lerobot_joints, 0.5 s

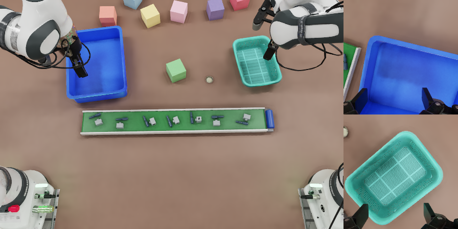R joints 23 7 -3 -133 0 142 -41, 491 -349 138, 0 0 -100, 87 -49 0, 86. L joints -34 -3 9 -143 1 141 -138, 423 338 151, 0 0 -100, 93 37 0, 86. Camera -86 0 1038, 34 2 -94, 0 -100 -2
{"right_j1.pos": 22.6, "right_j2.pos": 7.3, "right_j3.pos": -3.2, "right_j4.pos": -133.1, "right_j5.pos": 0.4, "right_j6.pos": 141.7, "right_j7.pos": -40.7, "right_grip.pos": 100, "left_j1.pos": -34.2, "left_j2.pos": -2.5, "left_j3.pos": 9.0, "left_j4.pos": -143.2, "left_j5.pos": 1.0, "left_j6.pos": 141.1, "left_j7.pos": -137.7, "left_grip.pos": 99}

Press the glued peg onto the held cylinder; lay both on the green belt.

{"done": true}
